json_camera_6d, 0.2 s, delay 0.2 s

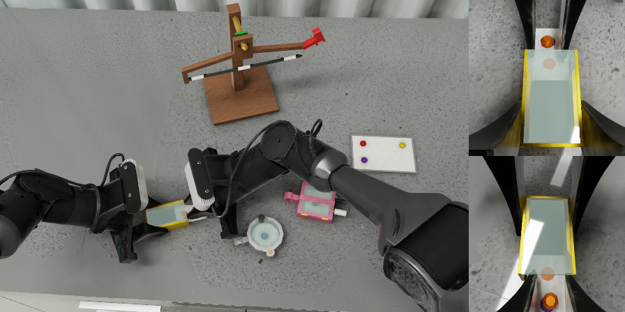R -67 86 742, -68 48 56, -24 -86 45, 19. L -135 106 738, 63 23 74, 24 85 -47, 40. Camera 715, -4 -47 -88
{"right": {"position": [-0.067, 0.086, 0.742], "rotation": [-0.697, -0.172, -0.696, -0.238, -0.860, 0.451], "gripper": 0.019}, "left": {"position": [-0.135, 0.106, 0.738], "rotation": [0.737, -0.474, -0.482, 0.239, 0.849, -0.470], "gripper": 0.040}}

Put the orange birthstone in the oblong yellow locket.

{"right": {"position": [-0.066, 0.085, 0.742], "rotation": [-0.693, -0.178, -0.698, -0.238, -0.858, 0.455], "gripper": 0.016}, "left": {"position": [-0.135, 0.106, 0.738], "rotation": [0.737, -0.474, -0.482, 0.239, 0.850, -0.470], "gripper": 0.000}}
